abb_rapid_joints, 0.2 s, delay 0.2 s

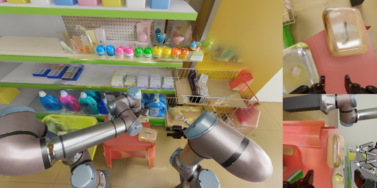R joints 44 -95 144 -68 -40 -74, 306 -154 486, 13 97 -22, 4 21 98, 78. L joints 37 -100 119 -109 -90 -126, 344 78 536, 0 0 -100, -96 29 0, 40. Camera -124 36 1320, 69 1 -72, 3 -100 2
T_ROB_R: MoveAbsJ [43.8,-95.0,143.9,-68.3,-40.5,-73.7], vmax, fine, tool0;
T_ROB_R: g_MoveTo 77.6;
T_ROB_L: MoveAbsJ [36.7,-99.7,118.6,-109.0,-90.4,-125.8], vmax, fine, tool0;
T_ROB_L: g_MoveTo 40.4;

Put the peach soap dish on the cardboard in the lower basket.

T_ROB_R: MoveAbsJ [45.1,-96.5,143.8,-67.8,-40.4,-73.2], vmax, fine, tool0;
T_ROB_R: g_MoveTo 78.0;
T_ROB_L: MoveAbsJ [51.2,-86.1,105.6,-109.1,-90.3,-89.0], vmax, fine, tool0;
T_ROB_L: g_MoveTo 40.0;
